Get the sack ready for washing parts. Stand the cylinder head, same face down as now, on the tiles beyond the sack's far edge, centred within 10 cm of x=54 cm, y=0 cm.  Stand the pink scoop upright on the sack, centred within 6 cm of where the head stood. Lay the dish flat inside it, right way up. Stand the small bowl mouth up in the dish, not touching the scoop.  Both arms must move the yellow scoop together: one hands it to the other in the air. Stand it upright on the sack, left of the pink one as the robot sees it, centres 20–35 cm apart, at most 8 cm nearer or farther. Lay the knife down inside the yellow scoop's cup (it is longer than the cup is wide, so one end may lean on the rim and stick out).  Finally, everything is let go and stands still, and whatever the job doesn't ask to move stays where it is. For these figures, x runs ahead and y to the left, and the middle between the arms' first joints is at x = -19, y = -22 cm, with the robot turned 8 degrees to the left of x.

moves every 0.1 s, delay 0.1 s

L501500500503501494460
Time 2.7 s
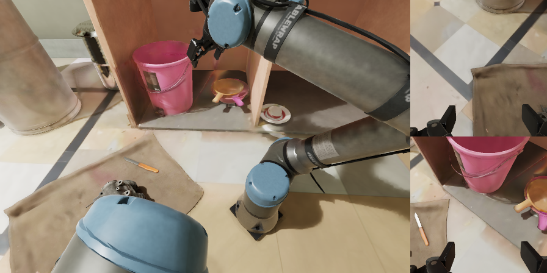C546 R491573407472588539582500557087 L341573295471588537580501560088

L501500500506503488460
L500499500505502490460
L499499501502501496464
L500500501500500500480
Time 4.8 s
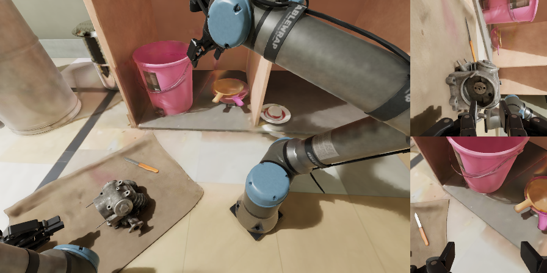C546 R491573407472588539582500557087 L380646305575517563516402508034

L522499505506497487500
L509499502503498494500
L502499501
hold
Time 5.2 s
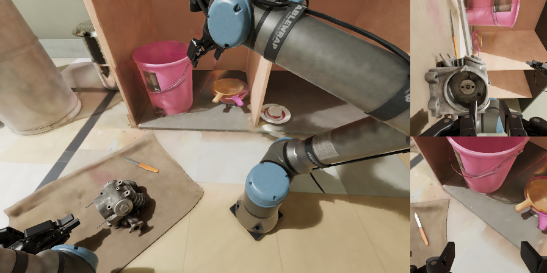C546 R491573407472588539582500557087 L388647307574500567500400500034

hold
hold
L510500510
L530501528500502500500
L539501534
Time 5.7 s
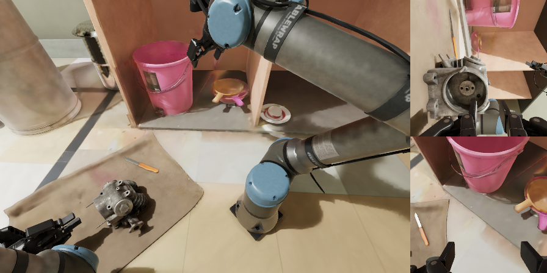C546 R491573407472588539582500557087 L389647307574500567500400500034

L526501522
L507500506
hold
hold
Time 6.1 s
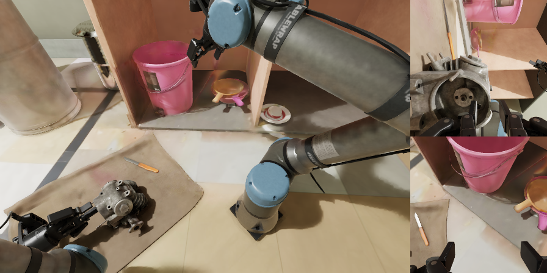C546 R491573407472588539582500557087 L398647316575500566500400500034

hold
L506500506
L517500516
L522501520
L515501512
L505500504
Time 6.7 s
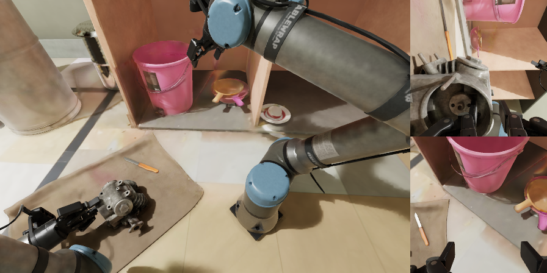C546 R491573407472588539582500557087 L403647320575500566500400500034

hold
hold
hold
hold
L500500500500500500466
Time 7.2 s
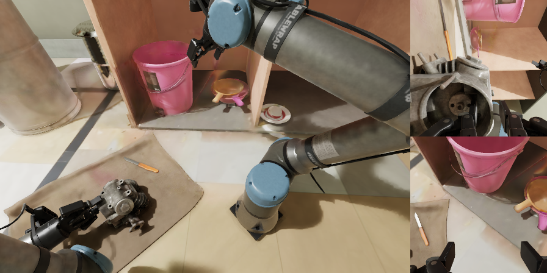C546 R491573407472588539582500557087 L404647321575500566500400500034

L500500500500500500466
L500500500500500500468
L500500500500500500482
L500500500500500500482
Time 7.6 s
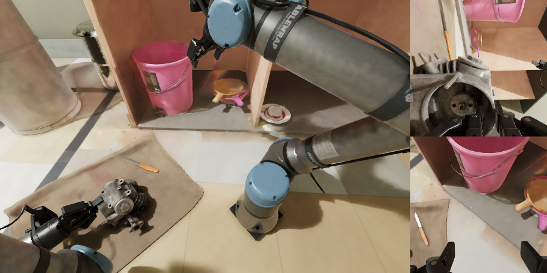C546 R491573407472588539582500557087 L404647321575500566500400500018

L500500500500500500482
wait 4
L500495500497500503490
L500491500495500506490
L501483499491500510490
L501480499489500512490
L501474500490500511490
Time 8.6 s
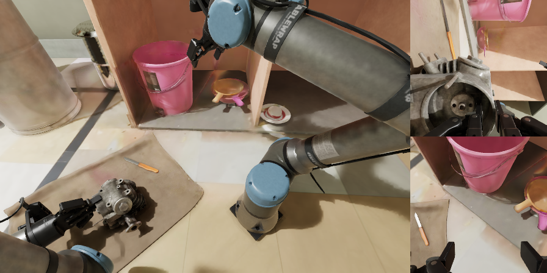C546 R491573407472588539582500557087 L404644321575508566506400505018

L500471500492500509490
L500467500495500506490
L500467500496500505490
L500480500
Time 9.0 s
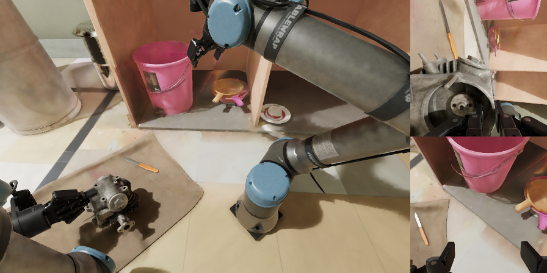C546 R491573407472588539582500557087 L404632321573526563520403517018

L500492500
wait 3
L498498503
L496493508502498498490
L492487516504496497490
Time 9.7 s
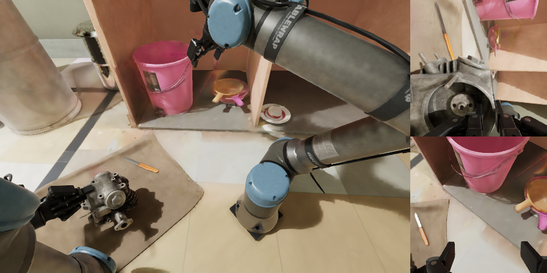C546 R491573407472588539582500557087 L404629321572528563521404518018

L487480525507494495490
L481474533508492495490
L476470540509490493490
L471468545509488493490
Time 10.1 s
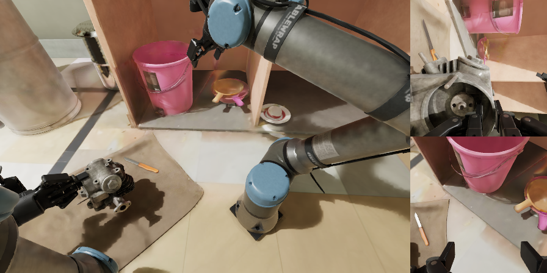C546 R491573407472588539582500557087 L399621331568518571513402511018

L465468550509486492490
L460470554508484493490
L456474557506482493490
L452480559504481494490
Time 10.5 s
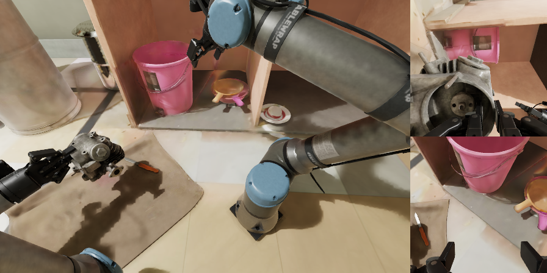C546 R491573407472588539582500557087 L388611347557504582503400503018

L449487559502480494490
L446494559501479495490
L446503557498479497490
L449510553496480498490
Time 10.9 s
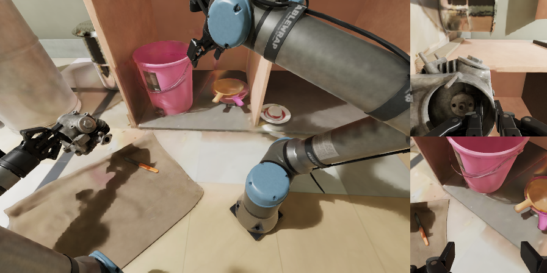C546 R491573407472588539582500557087 L369606368534498594495400499018

L452517550493480500490
L456524545491481501490
L461528540490482502490
L465530534490484502490
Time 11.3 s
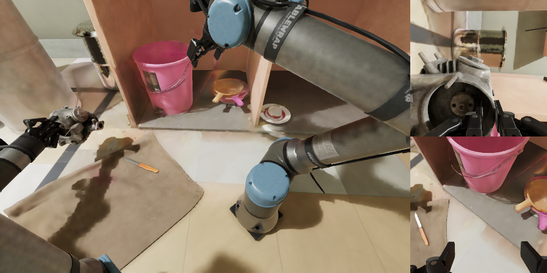C546 R491573407472588539582500557087 L349613388505507600492401508018

L471529529490486503490
L475527523490488503490
L481524518490491504490
L485520514492493503490
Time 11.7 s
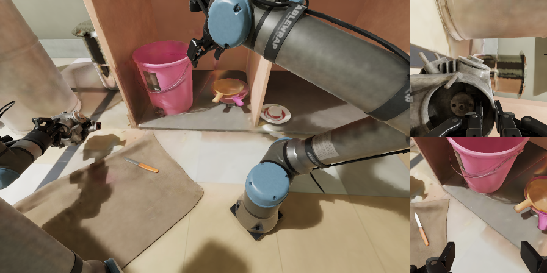C546 R491573407472588539582500557087 L339624397488519597492402519018

L490514510494495503490
L494508507497497502490
L498501504
L499497503
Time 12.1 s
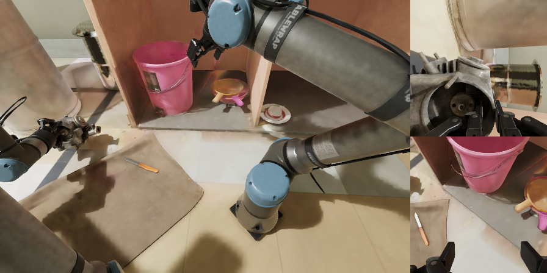C546 R491573407472588539582500557087 L334631401480528594493404527018

L500496502
L500496502
L501497502
L501497501
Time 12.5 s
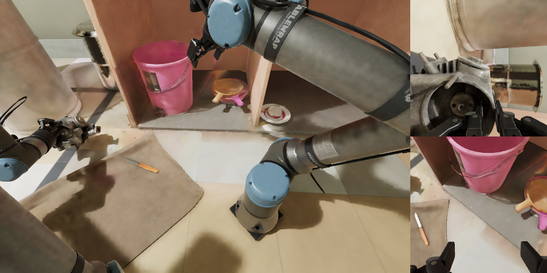C546 R491573407472588539582500557087 L334631401480528594493404528018

L500497501
L500497501
L500497501
L499499502
L498504503503500501490
L496511504506500502490
L496518505508500502490
L496523504509500502490
L497525503510500502490
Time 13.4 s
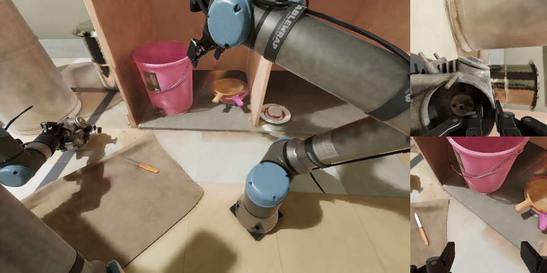C546 R491573407472588539582500557087 L333635402480523595495403522018

L499525501511500502490
L500522499511500502490
L503519497510500502490
L503515496509500502490
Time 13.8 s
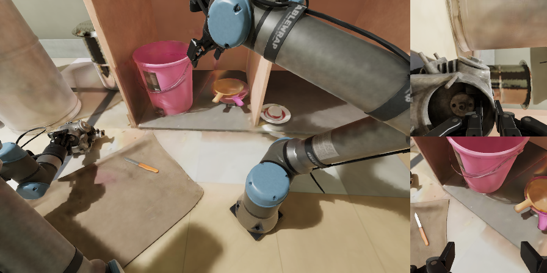C546 R491573407472588539582500557087 L333645403479508597498400508018

L504511497507501502490
L503506498504501501490
L501503499
L500501499
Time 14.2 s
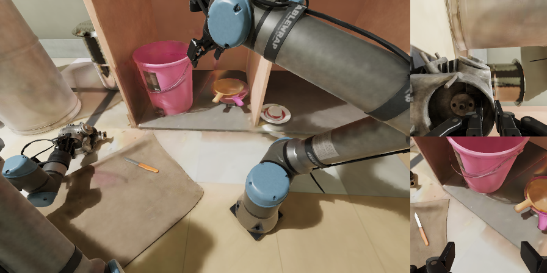C546 R491573407472588539582500557087 L334649402480501598500400501018

hold
hold
hold
L500500500501500500516
L500500500501500500516
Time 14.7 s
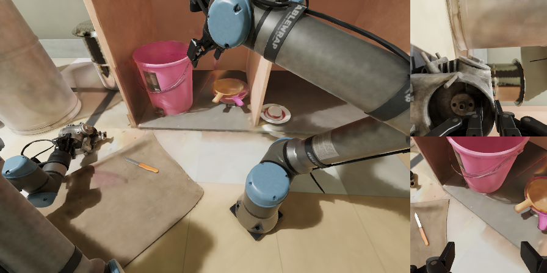C546 R491573407472588539582500557087 L334649401480501598499400500018

L501499494500500500516
L503501488499500500508
L504500483
L504500484
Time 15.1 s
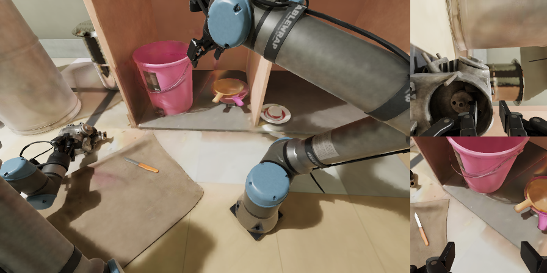C546 R491573407472588539582500557087 L334649400480500598500400500034

L503500488
L506487476
L509474463500502500500
L513467460502510499500
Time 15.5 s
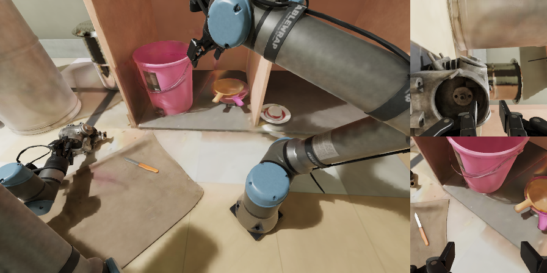C546 R491573407472588539582500557087 L336646392480500598500400500034

L514472469503517499500
L513479479503521498500
L512483483502521498500
L509489489502517498500
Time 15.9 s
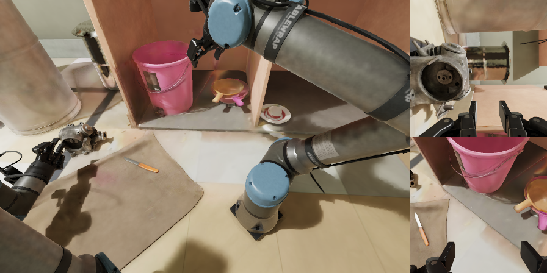C546 R491573407472588539582500557087 L341636381500497600498400497034

L508492491502514499500
L504497496501507499500
L502499498500503499500
hold
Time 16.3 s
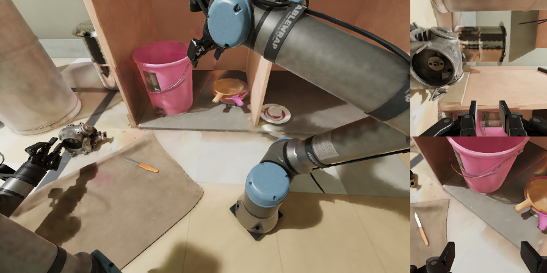C546 R491573407472588539582500557087 L343633378516495599497400495034

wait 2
L504500502500502500500
L513495506500506501500
L526490512501512502500
L541485516501518502500
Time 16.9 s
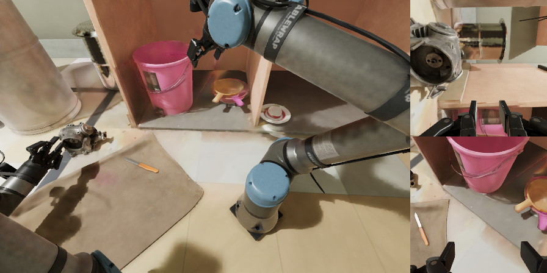C546 R491573407472588539582500557087 L345632379518495598496400495034

L553482518501524503500
L564482517500529505500
L572483513498533508500
L577486508496535510500
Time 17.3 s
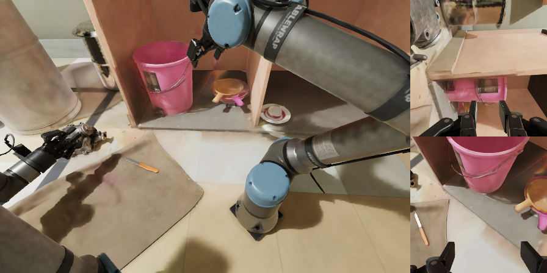C546 R491573407472588539582500557087 L366625386549496587500400495034

L578490502494536512500
L575495497492537515500
L569499492491536518500
L560504489490534521500
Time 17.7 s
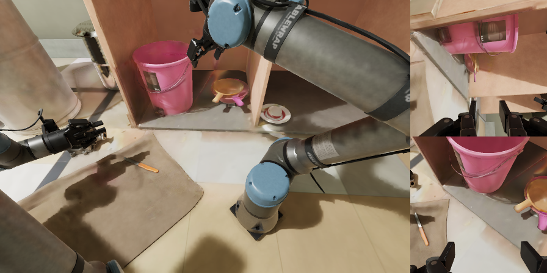C546 R491573407472588539582500557087 L394622386582513555516401500034

L550507488490532523500
L539508490490529526500
L529508493492525527500
L520506497493520527500
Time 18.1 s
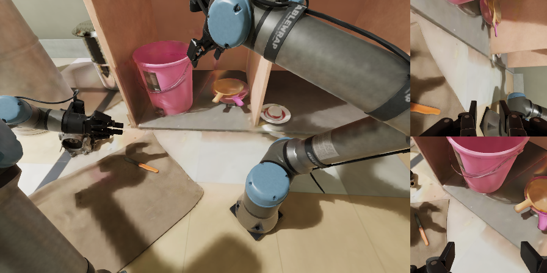C546 R491573407472588539582500557087 L412624382588544516545411500034

L512503501495517526500
L507500504496513525500
L504499506498510522500
L502497507499507519500
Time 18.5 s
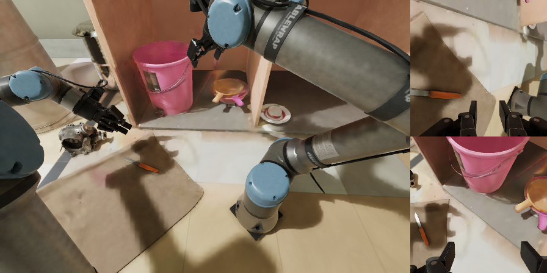C546 R491573407472588539582500557087 L416625383570571496571430493034

L500495507500505514500
L500496505500503509500
L500498502500501503500
hold
